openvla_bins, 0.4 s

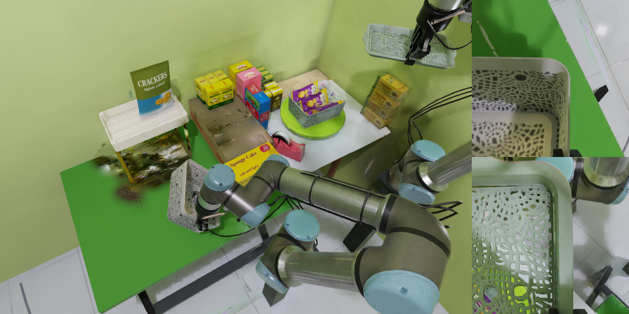R 493 -278 861, 4 50 86, -29 83 -47, 13. L -126 220 1045, -28 55 79, 4 83 -56, 4. Camera 1144, 0 -60 -80

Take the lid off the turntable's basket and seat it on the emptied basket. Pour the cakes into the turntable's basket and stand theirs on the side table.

128 128 128 128 128 128 0 121 134 140 131 161 106 1
